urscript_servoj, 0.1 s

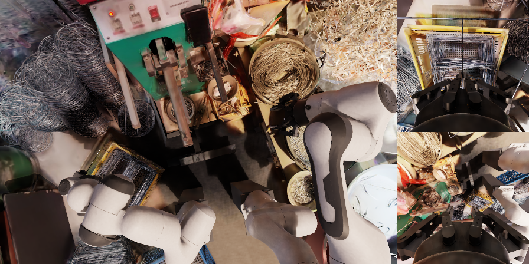R joints -4 -34 -9 -127 21 92 43, 376 -174 969, 8 43 -90, -98 19 0, 50. L joints 49 46 13 -118 -19 153 -20, 216 643 389, -9 -13 -99, 79 -61 1, 5. Camera 285 96 1752, 10 -1 -99, -15 -99 0
servoj([-0.0727, -0.5879, -0.1653, -2.2085, 0.3598, 1.6099, 0.7517]) # right
rq_move(106) # right
servoj([0.8605, 0.8007, 0.2320, -2.0582, -0.3395, 2.6687, -0.3441]) # left
rq_move(241) # left

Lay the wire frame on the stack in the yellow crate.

servoj([0.8942, 0.8609, 0.2020, -2.0229, -0.3571, 2.7181, -0.3109]) # left
rq_move(254) # left
